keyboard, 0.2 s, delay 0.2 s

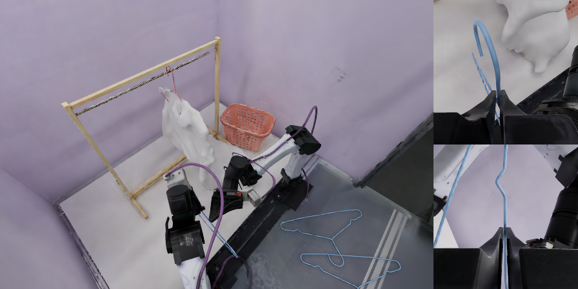R -9 681 253, -19 -11 -98, -19 -97 15, 3. L -83 686 323, -6 56 83, 91 -30 27, 6. Camera 990, 0 77 64, 100 0 0

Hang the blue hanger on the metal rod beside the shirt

R> a1 r1 w1 z24 L> d1 x6
